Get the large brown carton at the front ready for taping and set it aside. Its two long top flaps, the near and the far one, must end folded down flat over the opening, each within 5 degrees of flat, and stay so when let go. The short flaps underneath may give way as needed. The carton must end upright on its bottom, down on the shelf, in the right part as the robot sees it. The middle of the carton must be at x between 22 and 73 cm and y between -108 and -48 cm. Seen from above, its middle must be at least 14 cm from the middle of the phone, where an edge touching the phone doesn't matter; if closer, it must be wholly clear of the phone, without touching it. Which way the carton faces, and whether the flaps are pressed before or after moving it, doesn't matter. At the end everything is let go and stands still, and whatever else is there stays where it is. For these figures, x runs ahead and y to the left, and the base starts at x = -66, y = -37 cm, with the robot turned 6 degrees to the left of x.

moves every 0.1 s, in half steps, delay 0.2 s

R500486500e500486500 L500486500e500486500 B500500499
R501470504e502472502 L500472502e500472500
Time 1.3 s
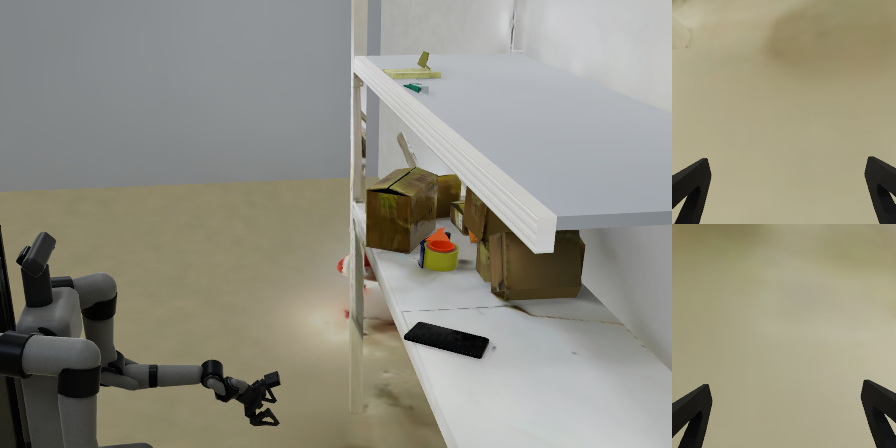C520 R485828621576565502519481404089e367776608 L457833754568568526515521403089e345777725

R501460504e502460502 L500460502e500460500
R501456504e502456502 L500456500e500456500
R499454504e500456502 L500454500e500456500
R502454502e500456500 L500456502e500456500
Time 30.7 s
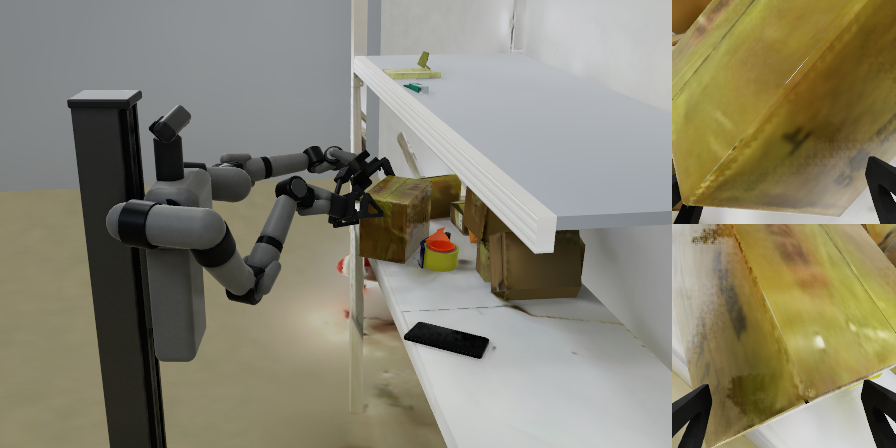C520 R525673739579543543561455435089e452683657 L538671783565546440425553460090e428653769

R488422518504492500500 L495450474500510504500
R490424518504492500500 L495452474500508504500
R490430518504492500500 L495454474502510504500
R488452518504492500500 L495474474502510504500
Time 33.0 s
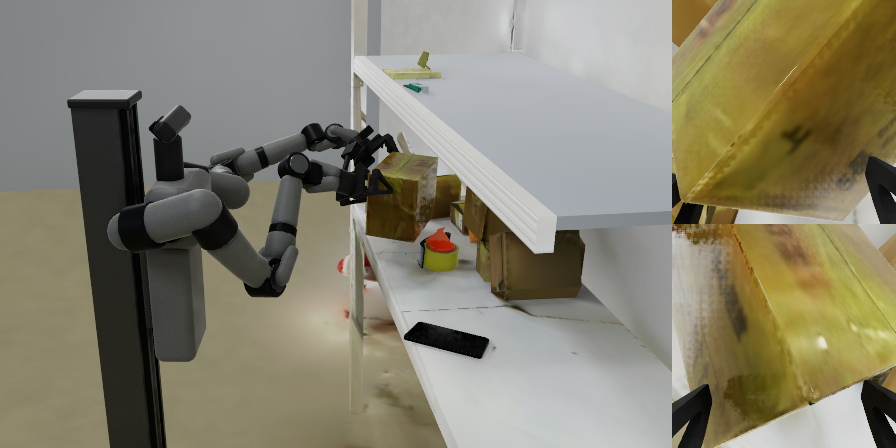C520 R530654724576543549565456438089e464677646 L540653768569547444428553456090e423655770

R497490466502480500500 L503504426500500502500
R509490446502482500500 L504504408502500502500
R501492468500484500500 L501504428
R497490468500484500500 L501504430500502502500
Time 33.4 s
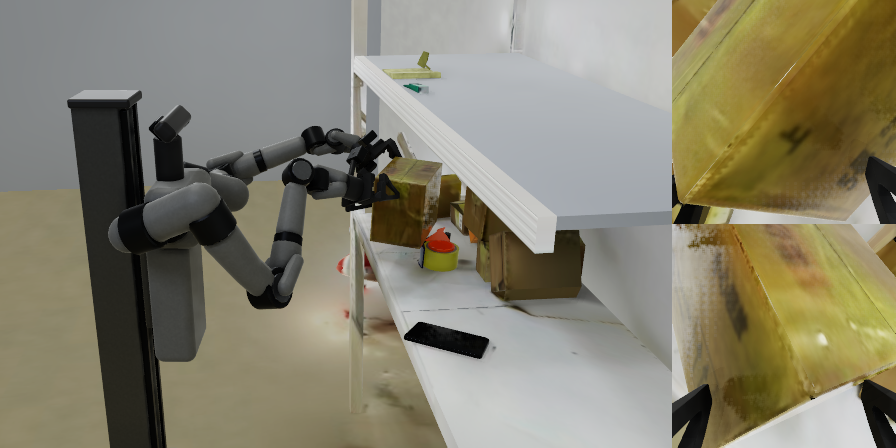C520 R533654714574543552567456440089e466678636 L542653759571547447430553453090e421657769

R497486462502480498500 L503502424500498502500
R509484446502482498500 L502500408500498502500
R501492466500486500500e505488440 L501500428
R499492468500486500500e503488442 L503500430500502502500
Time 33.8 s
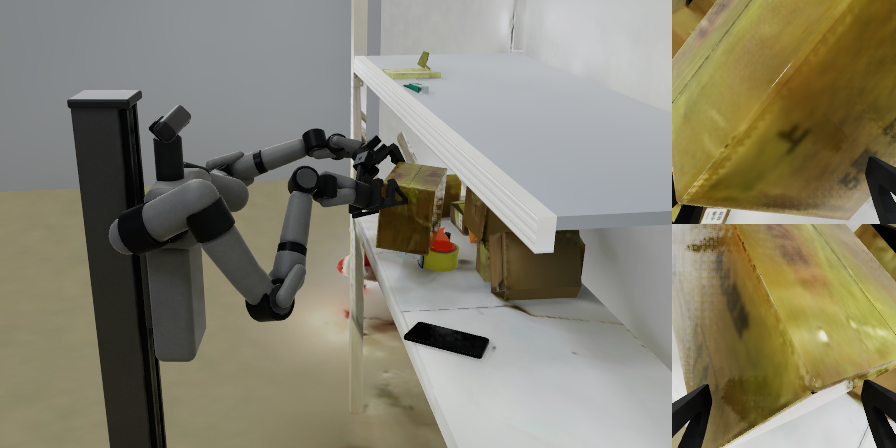C520 R536654703571543556570456444089e467679623 L543654748573547451432553450090e421657769

R501486460500482498500 L506498422498498502500
R509486444500484498500 L504500406500500502500
R501490464500486498500 L501500428
R495492468502490500500 L505498430
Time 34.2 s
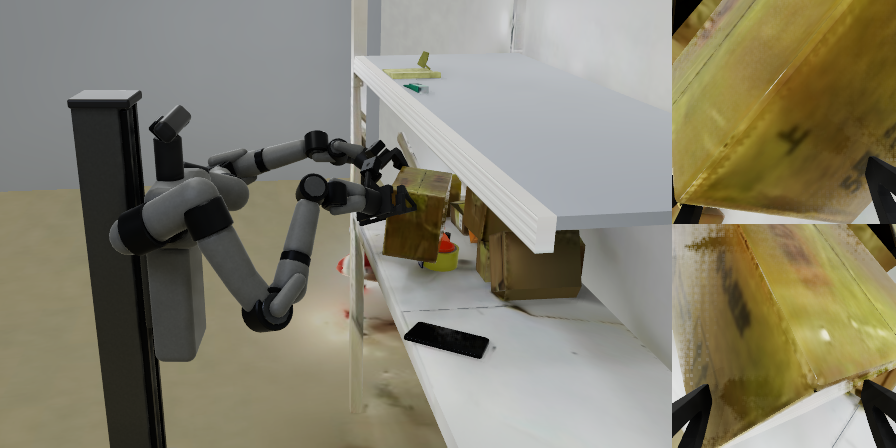C520 R540654691568543559573456448089e467678610 L545654736576547454435553446090e423654770

R495492460502492502500 L512500422500506502500
R501492446502494500500 L512500408502508502500
R494492476502492500500 L507490438502508500500
R494494476502492502500 L507484440502508500500
